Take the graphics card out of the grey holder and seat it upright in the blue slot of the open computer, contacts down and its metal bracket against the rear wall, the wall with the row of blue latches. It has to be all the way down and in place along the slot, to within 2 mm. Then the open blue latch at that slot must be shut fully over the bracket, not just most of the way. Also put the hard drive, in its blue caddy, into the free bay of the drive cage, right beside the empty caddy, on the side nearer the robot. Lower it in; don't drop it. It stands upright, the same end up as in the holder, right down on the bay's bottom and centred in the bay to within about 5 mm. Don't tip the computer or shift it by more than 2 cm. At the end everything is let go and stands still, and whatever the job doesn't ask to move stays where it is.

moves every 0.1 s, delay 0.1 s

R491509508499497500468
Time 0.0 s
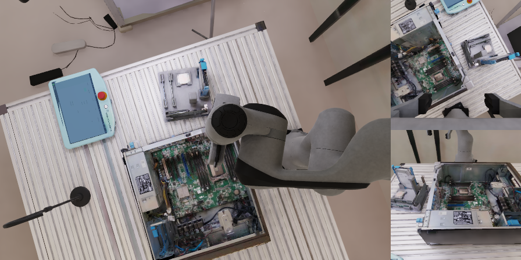C586 R518717263501600500517500598078e632633243

R482517516499495499468
R474526524498492498484
R477525523498494497506
R473529527498493496500
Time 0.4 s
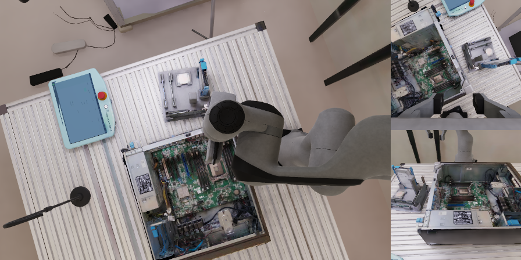C586 R515719265499600498513502599045e628632244

R469530529499492496500
R466531532499491496500
R473526526499493496500
R473527527499493496500
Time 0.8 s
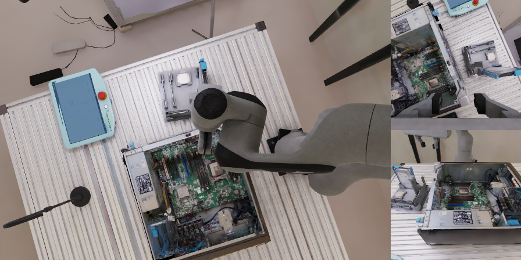C586 R508726271500600496507504600046e615628247

R471528528499492496500
R468530530499490497500
R474525524499492497500
R473529524498492497500
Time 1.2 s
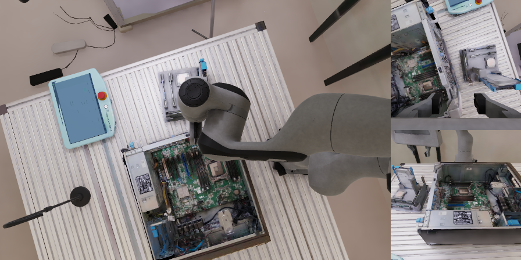C586 R501732278503600495500505600046e602627251

R472532524497490497500
R469535526497488497500
R475529520497491497500
R476534518497495498500
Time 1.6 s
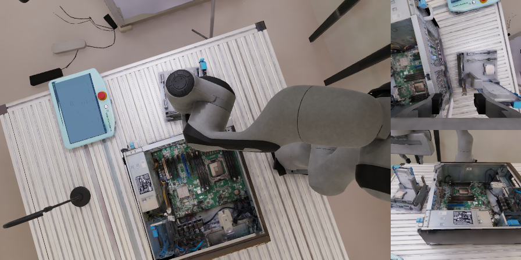C586 R494740285505600495490506599046e589628254

R477536516498498499500
R479536515
R485528513
R490527509
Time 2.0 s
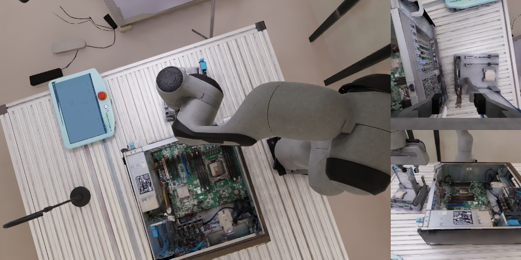C586 R489748289507600494487506599046e578630256

R493524507
R496523505
R497521504
R497519504
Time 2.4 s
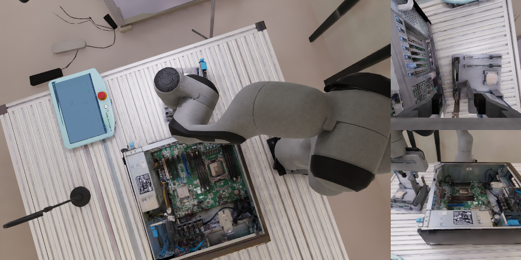C586 R487754290507600494487506599046e572632257

R497518504
R497517503
R498517503
R498517503
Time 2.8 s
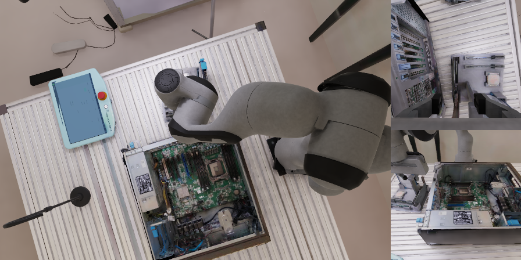C586 R487757290507600494487506599046e570633258

R498514503
R498512503
R498509502
R498507502
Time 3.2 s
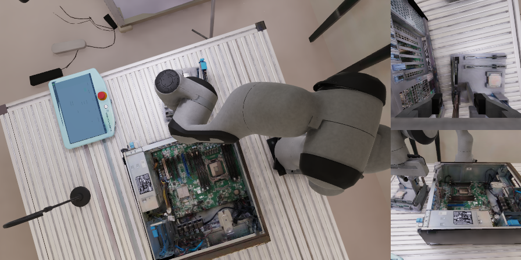C586 R487759290507600494487506599046e568634258

R498507502
R498507502
R498506502
R498505502
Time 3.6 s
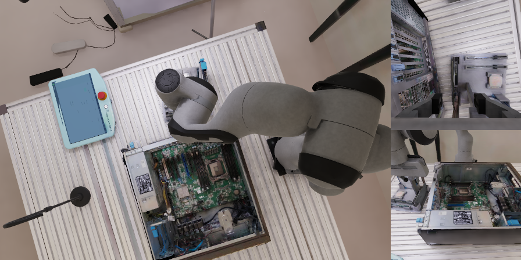C586 R487760290507600494487507599046e567634258

R498503501
R498501500
hold
hold
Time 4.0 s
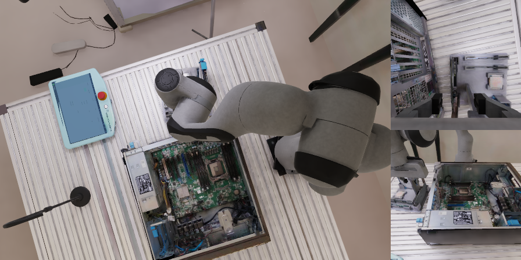C586 R487762291507600493487508599046e566635258

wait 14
R501510499
R501521498
R501534497
R501542498
R500542499
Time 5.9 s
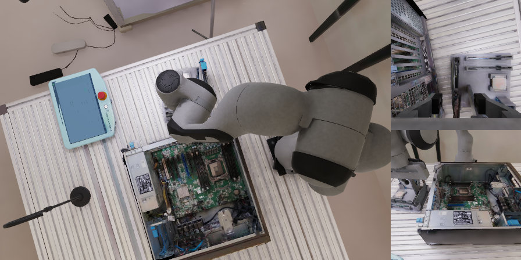C586 R487765290506600493488508599046e564636259

R499539499
R499532500
R498526500
R497520501
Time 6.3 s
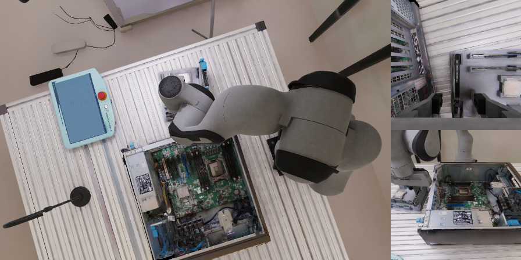C586 R488775289507599493488508599046e558639260

R497517501
R497515500
R497515500
R497516500
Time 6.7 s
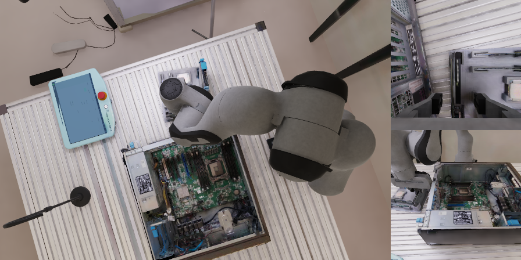C586 R488778288507599493488508599046e555641260

R497516500
R497515500
R497512500
R497510500
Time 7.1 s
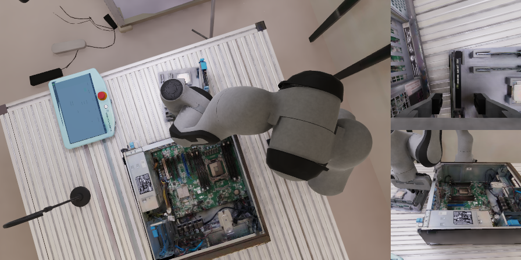C586 R488780288507599493488508599046e554642261

R497509499
R497508499
R497508499
R497508500
R497507500
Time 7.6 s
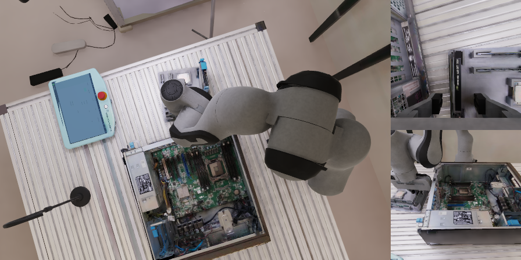C586 R488781288507600493487508599046e553642261

R498504500
R498502500
hold
R499497500
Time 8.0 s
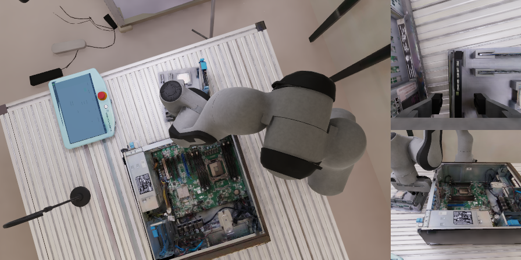C586 R487784288507599493487508599046e551644261

R500497500
R500497501
R501497501
R501497500
R501497500
R501497500
R501497500
R501497500
R501497500
R501497500
R501497500
R502498500
R502499500
R503500500
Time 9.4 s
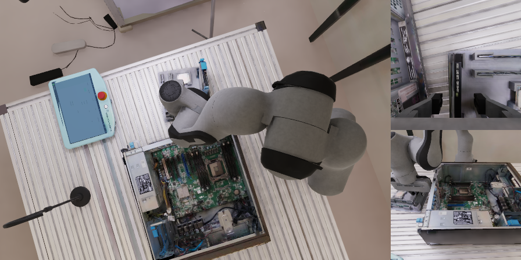C586 R487783288507600493487508599046e552643261

R503500500
R503500499
R502500499
R502500499
hold
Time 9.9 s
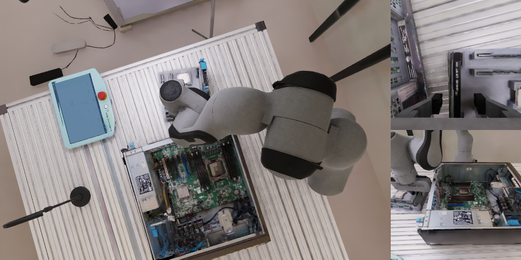C586 R487783288507600493487508599046e552643261

hold
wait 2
R500500500500499499460
R500500500500499499460
R500500500500499499471
